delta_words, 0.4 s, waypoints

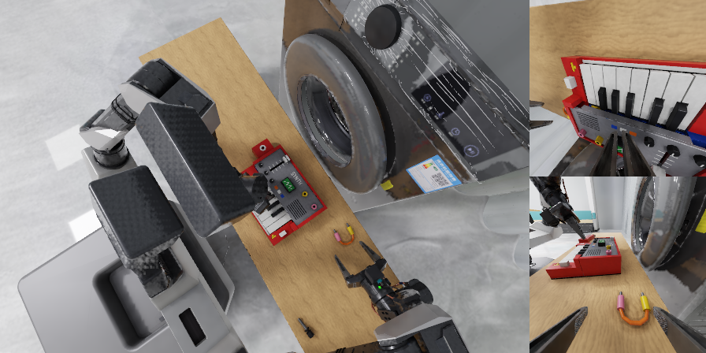R 246 773 -39, -38 53 76, 89 -1 46, 74. L 13 734 122, 58 81 4, -53 35 77, 0. Camera 1167, 0 97 23, 100 0 0

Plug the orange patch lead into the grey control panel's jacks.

R right 25 down 16 away 7 tipaway 2 cw 1 tipleft 1 open 1 L right 0
